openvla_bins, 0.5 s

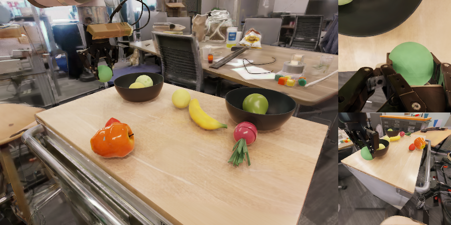R -232 -134 730, 3 88 47, -69 36 -63, 50. Camera 292, -3 -88 -47

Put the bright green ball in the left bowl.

127 129 127 127 127 128 31
